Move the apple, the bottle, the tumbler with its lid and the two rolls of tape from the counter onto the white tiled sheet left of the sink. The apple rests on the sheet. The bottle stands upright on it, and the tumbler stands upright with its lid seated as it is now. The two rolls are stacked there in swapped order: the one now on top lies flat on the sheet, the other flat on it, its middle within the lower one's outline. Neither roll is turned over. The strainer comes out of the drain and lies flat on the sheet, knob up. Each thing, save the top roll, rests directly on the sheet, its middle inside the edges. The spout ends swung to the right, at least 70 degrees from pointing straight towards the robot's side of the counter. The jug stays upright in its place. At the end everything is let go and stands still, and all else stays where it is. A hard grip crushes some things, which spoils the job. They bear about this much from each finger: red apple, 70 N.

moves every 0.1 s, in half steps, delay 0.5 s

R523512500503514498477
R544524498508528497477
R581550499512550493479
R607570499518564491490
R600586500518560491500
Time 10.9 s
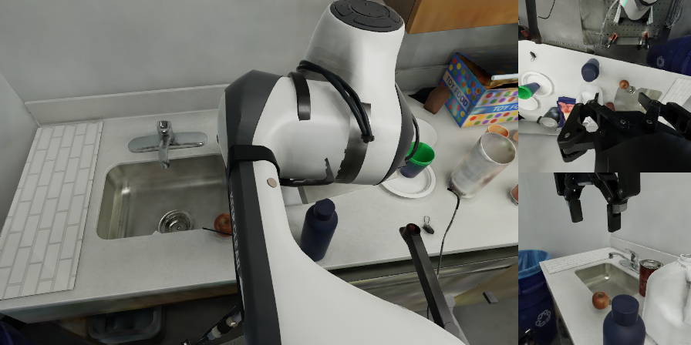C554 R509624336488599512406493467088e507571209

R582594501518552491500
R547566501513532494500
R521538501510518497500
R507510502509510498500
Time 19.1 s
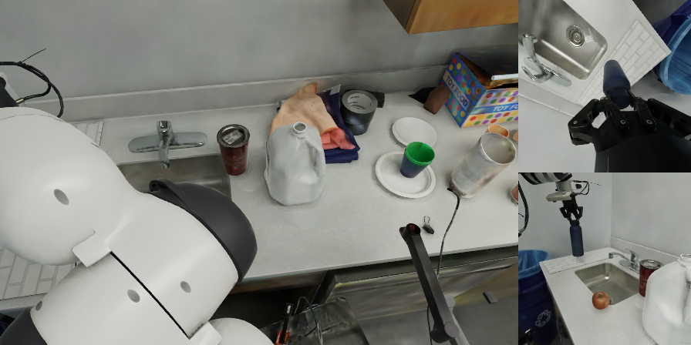C554 R363639363483597519430501429043e467571274

R444534532
R473532524
R494520515
R503508508
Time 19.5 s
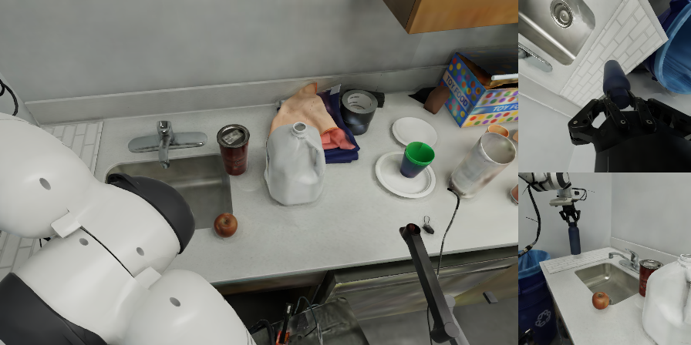C554 R339645365482597517436501423043e450586286

R507496505
R505496503
R505496503
R505496503
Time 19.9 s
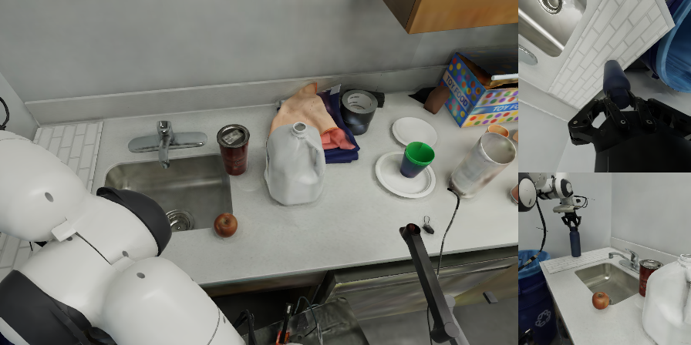C554 R329654369482597515437500423043e440600292

R505496503
R505496503
R505496503
R505496503
R505496503
R504496502
R502496499
R499496496
R498496494
R498496494
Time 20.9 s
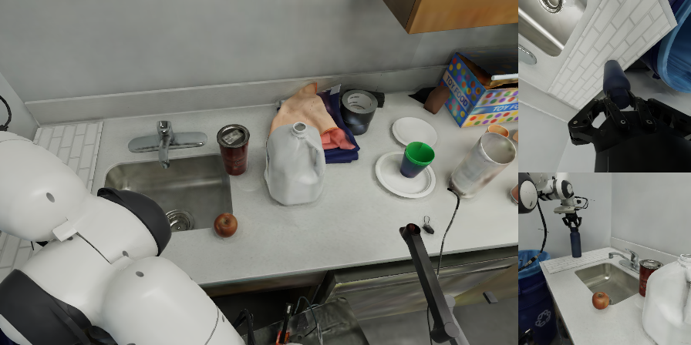C554 R329655370482597515437500422043e440601292

R498496494498500501540
R499496496498500501540
R501494494500500500540
R502498496500500500537
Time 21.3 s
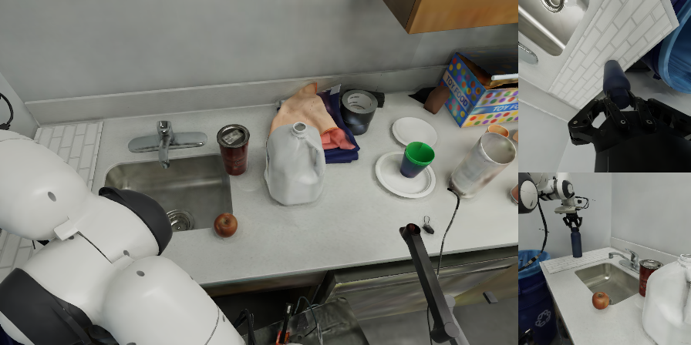C554 R330655370482597515437501422043e440601292

R507480489499500498528
R512460486499500498518
R527442479499500498510
R540432470
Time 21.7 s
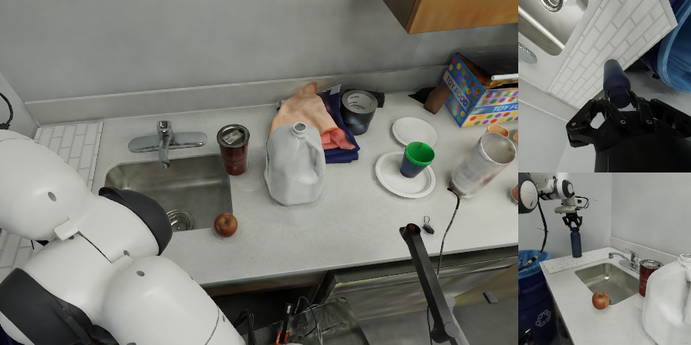C554 R329654370481597515437500422056e440601292

R573444467498502497500
R605464465
R648496464498506494500
R678520463499506496500
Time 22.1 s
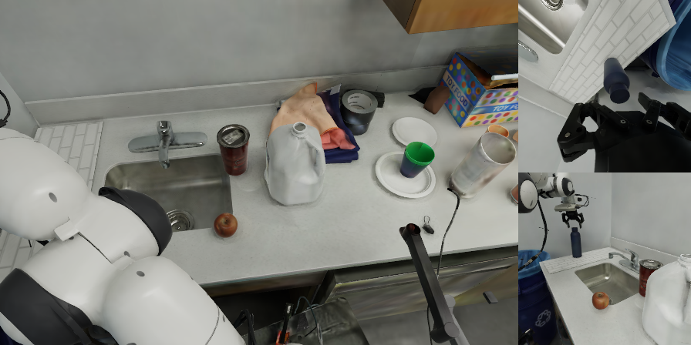C554 R329650371480597516437500422088e441600292

R701546457499508496500
R720578443495508491500
R730614427493510488500
R733640420492510486500
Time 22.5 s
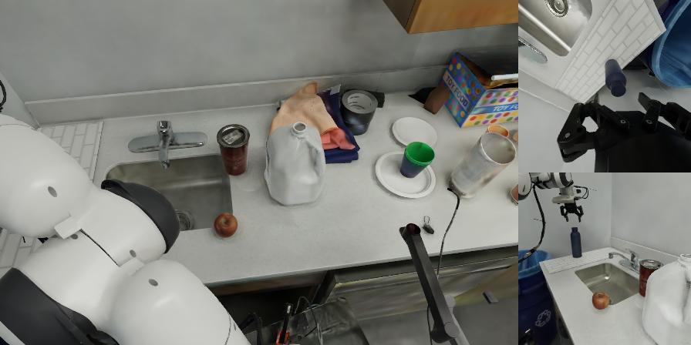C554 R336639369479596516437499423088e447591289

R733644420494512487500
R729628425497512490500
R718596434502512496500
R708570440506512501500
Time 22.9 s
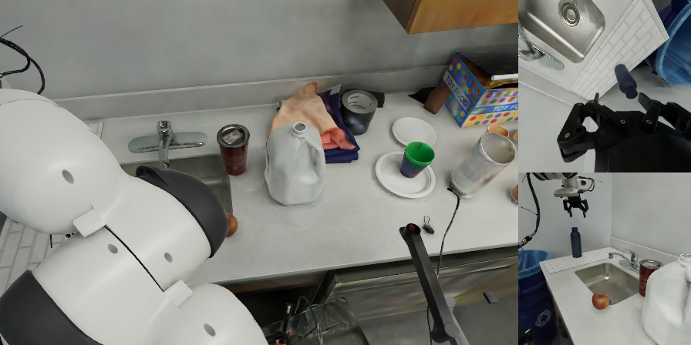C554 R357632371475595519434498425088e463575280

R703558443507512502500
R698556444507512502500
R694558445507512502500
R690560446507512502500
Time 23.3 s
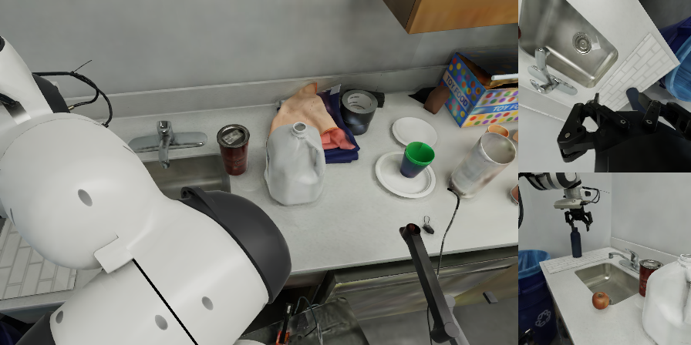C554 R386649365481597515430498429088e477566267

R686562444508510504500
R684562446508510504500
R680564446508510504500
R675564447510512503500
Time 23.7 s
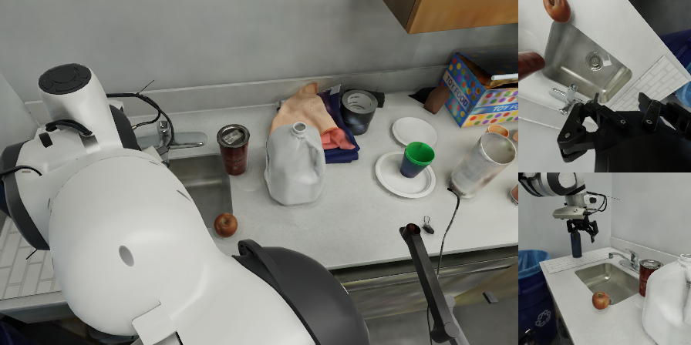C554 R415657361482597517426498433088e487562253

R658568451510510503500
R643572455508510501500
R609580464508506501500
R580584475507504499500
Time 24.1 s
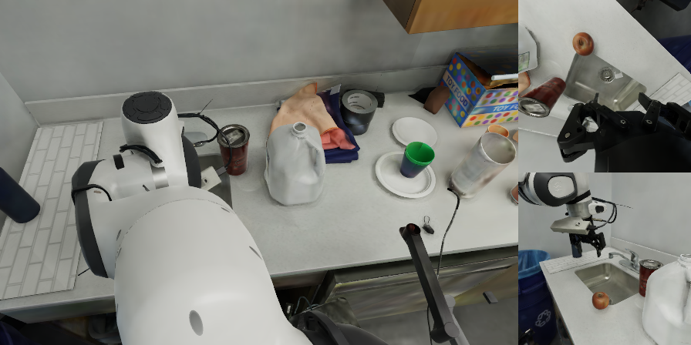C554 R439664358482597519422498437088e494561243

R545564482
R520542487
R508526491
R502516493
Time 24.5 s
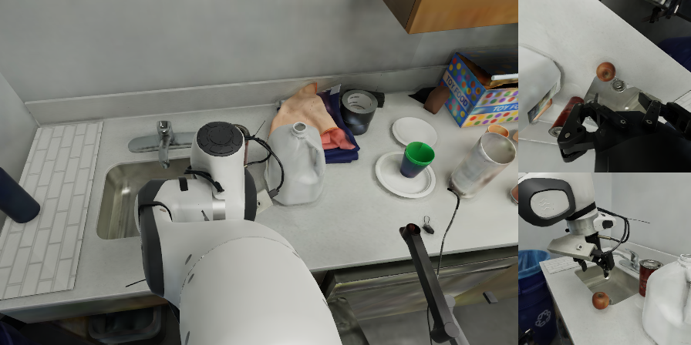C554 R467674353482596523418498442088e500562234

R502514493
R501514492
R501514492
R501514492
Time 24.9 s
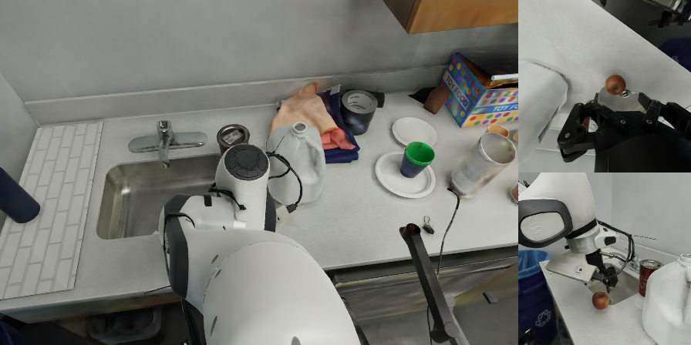C554 R474681351482595525417499444088e501562235

R501514492
R501514492
R501514492
R501510494
R500506497
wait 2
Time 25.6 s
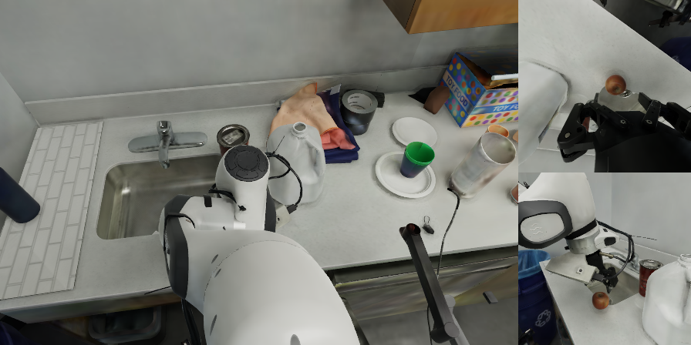C554 R474682351483595525417500444088e501562235

hold
R493530508
R488560514
R482586519
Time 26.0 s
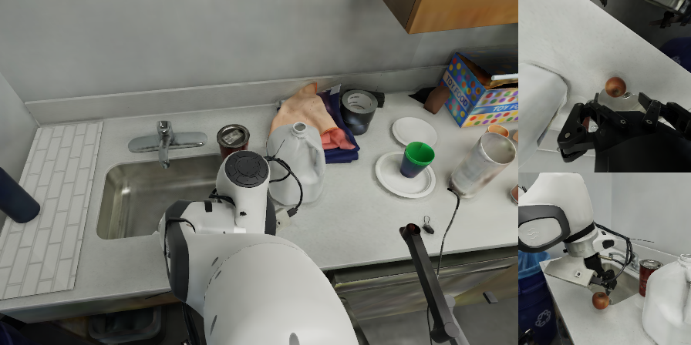C554 R475683350483595526417500444088e501562235

R483598524
R486586524
R491570525
R493540523
R495518522
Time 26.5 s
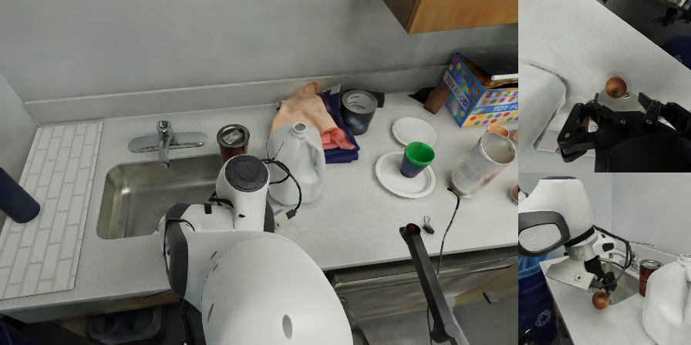C554 R474685351482595527417500444088e500562237

R497504518
R496496514
R496496511
R495496509
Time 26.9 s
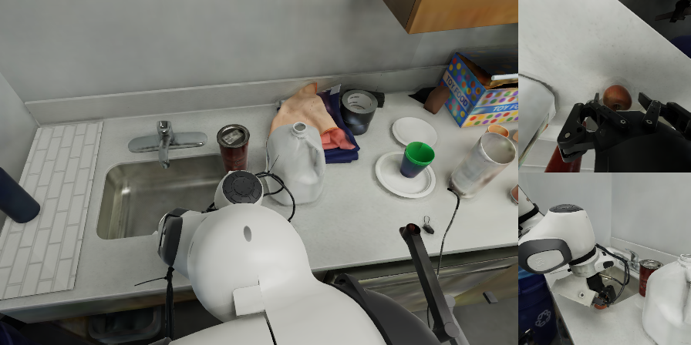C554 R472699352482595526417500444088e496561253

R495496509
R495496509
R495496509
R495496509
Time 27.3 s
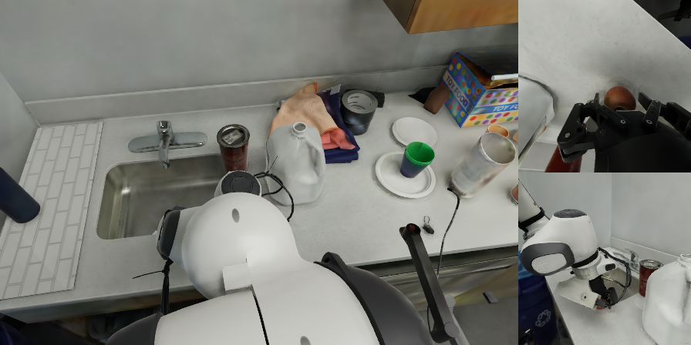C554 R472701354483595526417501444088e495562256

R496498508
R498500504
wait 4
R497500500498500501460
R497500500498500501460
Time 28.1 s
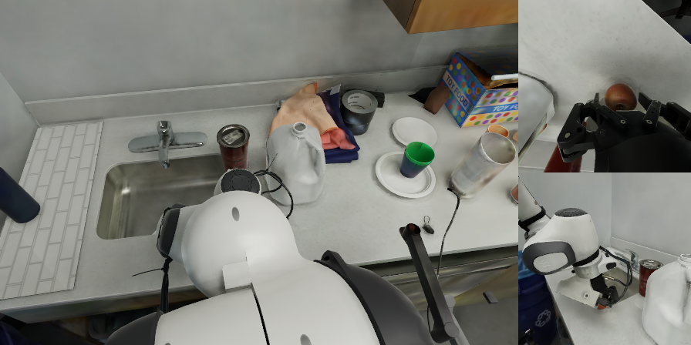C554 R471700355483595526417501444088e495562257

R499500498498500501460
R499500498498500501460
R500500497498500501460
R500500497497500500460
R500478497497500500460
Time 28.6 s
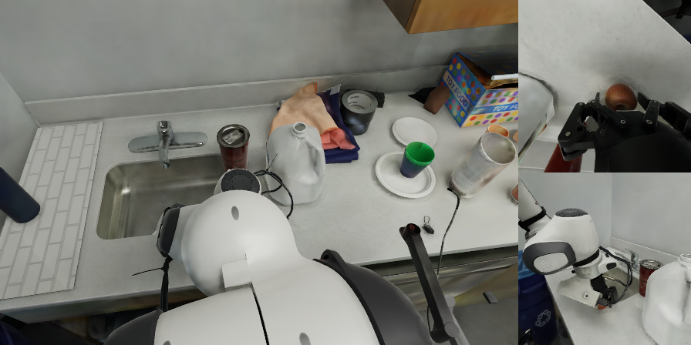C554 R471700355483595526417501444085e495562257

R500456497497500500460
R479436496
R458420492497500502490
R418422486498498504490
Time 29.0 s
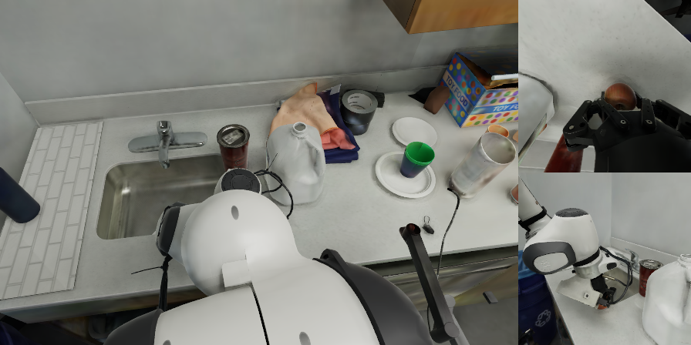C554 R471700355483595526417500444064e495562257

R385428481498496501490
R356446479500494500490
R336460477499494498490
R328472476499494498490
